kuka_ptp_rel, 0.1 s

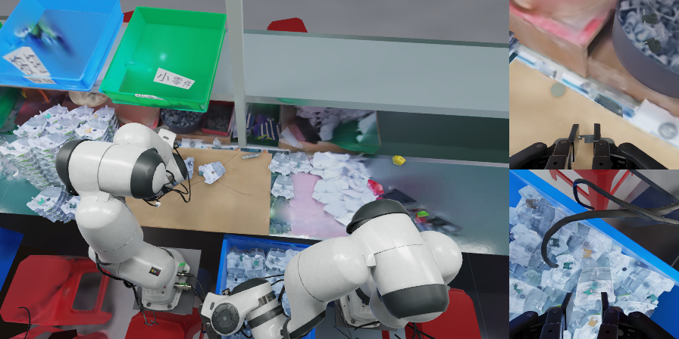R joints 58 16 44 -138 -21 147 -3, -120 91 67, 1 0 -100, 85 53 0, 35. L joints -18 16 13 -155 -43 203 7, 494 479 75, 47 27 -84, 50 -87 0, 20. Camera -49 31 1155, 40 3 -91, 8 -100 0

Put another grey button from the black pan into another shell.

R: GRIP(34.5)
L: PTP_REL {A1 0.87, A2 -0.55, A3 -0.25, A4 -0.34, A5 1.07, A6 -0.46, A7 -0.35}
L: GRIP(0.1)
